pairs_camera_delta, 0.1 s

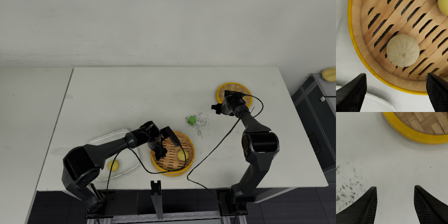R 293 -1 1061, 7 20 98, 98 14 -10, 40. L -53 165 931, 3 43 90, 55 75 -37, 67. Camera 987, 1 -54 -84

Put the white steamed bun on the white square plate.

R: position x=+46 y=-56 z=+33 rotation rx=+1.6 ry=-0.8 rz=+0.4 grip=+1 | L: position x=+8 y=-1 z=+0 rotation rx=-3.1 ry=+9.0 rz=+12.9 grip=+5
